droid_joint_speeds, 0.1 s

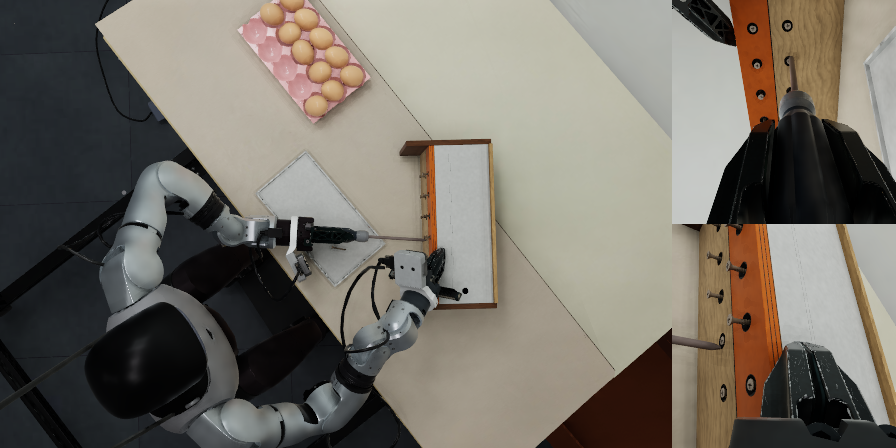R joints -46 -29 15 4 -12 36 34, 433 -114 130, 80 34 -49, 59 -56 58, 0. L joints -46 49 -84 -14 32 36 24, 317 3 70, 80 -60 -6, -1 9 -100, 26. Camera 288 -3 1221, 2 3 -100, 83 -56 0

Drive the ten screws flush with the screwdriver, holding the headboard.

[-0.02, -0.02, 0.02, 0.02, -0.01, 0.01, 0.03, 1.00, 0.24, 0.27, 0.16, -0.48, -0.17, -0.07, 0.17, 1.00]
